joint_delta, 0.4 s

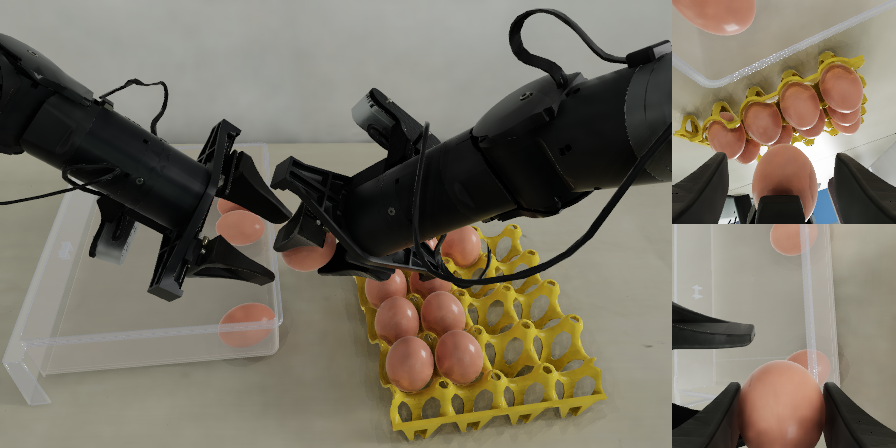R joints 32 106 -64 70 23 -22, 354 20 135, 34 64 -69, 4 -75 -66, 42. L joints -13 111 -70 -60 54 -47, 360 60 135, 6 -73 -68, 94 -18 29, 56. Camera 14 3 457, 75 -1 -66, -1 -100 1

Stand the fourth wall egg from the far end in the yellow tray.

R451471447054608998495 L482542350760473237499
